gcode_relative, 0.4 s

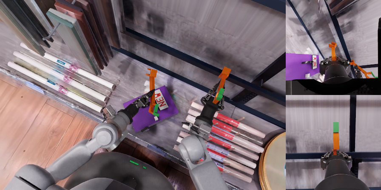R 625 -152 378, 100 0 4, 0 -100 0, 14. L 490 93 279, 90 -23 -37, 27 -39 88, 20. Camera 181 -19 1291, 26 13 -96, 45 -89 0

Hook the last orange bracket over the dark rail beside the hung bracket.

T1 G91 G1 X0.0 Y0.0 Z0.0 A0.0 B0.0 C0.0 S0.0
T2 G91 G1 X1.7 Y-20.6 Z21.9 A-6.7 B-1.6 C-3.3 S0.0
